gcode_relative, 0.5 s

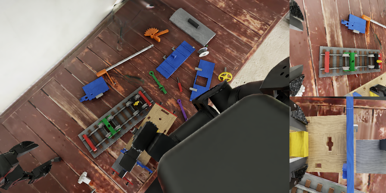R 202 14 86, -3 -1 -100, 99 11 -3, 52. L 457 311 208, 2 -54 -84, -99 11 -9, 69. Camera 180 48 953, 18 -20 -96, -75 -66 0

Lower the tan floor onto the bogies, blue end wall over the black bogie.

T1 G91 G1 X56.4 Y-31.0 Z29.6 A0.3 B0.0 C16.2 S11.3
T2 G91 G1 X0.0 Y0.0 Z0.0 A0.0 B0.0 C0.0 S69.6
